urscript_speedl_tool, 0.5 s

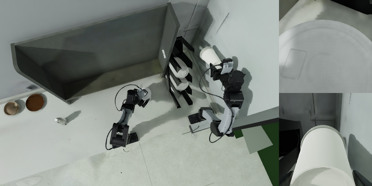R 436 1026 470, -23 32 92, 97 -1 24, 60. L 26 1427 395, 59 60 53, 69 -4 -72, 98. Camera 1509, -1 96 28, 100 1 0

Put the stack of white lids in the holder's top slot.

speedl(in_tool([0.000, 0.000, 0.000, 0.00, 0.00, 0.00]), a=5) # right
rq_move(113) # right
speedl(in_tool([0.001, 0.000, -0.001, 0.01, 0.01, 0.00]), a=5) # left
rq_move(0) # left
